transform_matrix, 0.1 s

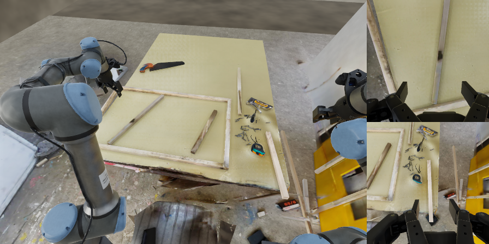R 372 -455 426, 46 1 -89, 0 -100 -2, 53. L 661 460 220, 10 -8 -99, -28 -96 5, 87. Camera -177 -31 935, 68 8 -72, 12 -99 0
right matrix: 0.887 0.001 0.461 0.372 -0.007 -1.000 0.015 -0.455 0.461 -0.016 -0.887 0.426; gripper: 0.053
left matrix: 0.955 -0.282 0.096 0.661 -0.275 -0.958 -0.077 0.460 0.113 0.047 -0.992 0.220; gripper: 0.087

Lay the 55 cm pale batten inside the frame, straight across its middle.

right matrix: 0.888 0.001 0.460 0.372 -0.007 -1.000 0.014 -0.455 0.460 -0.016 -0.888 0.426; gripper: 0.052
left matrix: 0.939 -0.343 0.007 0.711 -0.343 -0.938 -0.045 0.419 0.022 0.040 -0.999 0.125
